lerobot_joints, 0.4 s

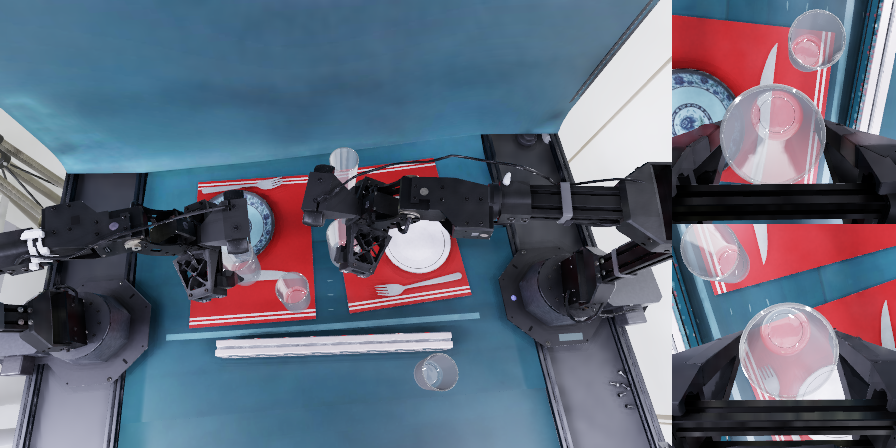R joints -11 0 10 -1 56 4, 91 -38 209, 11 39 -91, 97 -26 1, 62. L joints 14 -22 32 -3 56 9, 70 150 203, 5 -40 -92, -99 -10 -1, 62. Camera -156 -8 870, 38 -3 -92, -8 -100 0
{"right_j1.pos": -11.4, "right_j2.pos": 0.1, "right_j3.pos": 10.3, "right_j4.pos": -0.8, "right_j5.pos": 55.7, "right_j6.pos": 3.8, "right_grip.pos": 93, "left_j1.pos": 13.7, "left_j2.pos": -22.2, "left_j3.pos": 32.1, "left_j4.pos": -3.1, "left_j5.pos": 56.2, "left_j6.pos": 9.0, "left_grip.pos": 92}

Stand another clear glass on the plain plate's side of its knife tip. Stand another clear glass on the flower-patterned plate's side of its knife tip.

{"right_j1.pos": -20.1, "right_j2.pos": 0.3, "right_j3.pos": 9.7, "right_j4.pos": -1.3, "right_j5.pos": 55.5, "right_j6.pos": 4.9, "right_grip.pos": 31, "left_j1.pos": 17.7, "left_j2.pos": -11.1, "left_j3.pos": 22.1, "left_j4.pos": -0.5, "left_j5.pos": 55.0, "left_j6.pos": 2.6, "left_grip.pos": 31}
